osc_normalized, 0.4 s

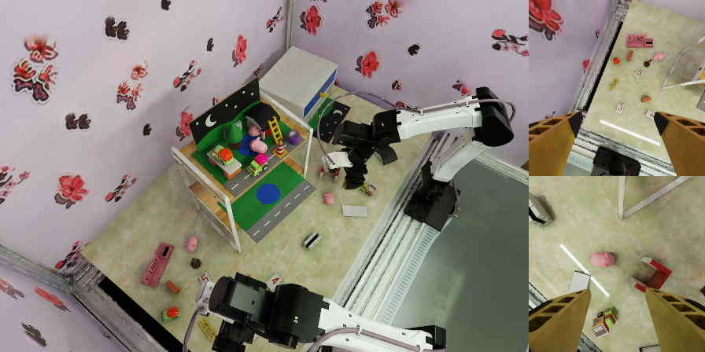R 253 -152 93, 20 23 -95, 77 -64 0, 67. L 251 395 271, 47 17 -86, 35 -94 0, 93. Camera 119 448 1024, 31 -42 -86, -81 -59 0

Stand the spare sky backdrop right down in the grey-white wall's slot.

[-0.383, 0.254, -0.098, -0.206, 0.249, -0.252, -0.50, 0.000, 0.000, 0.000, 0.000, 0.000, 0.000, -1.00]
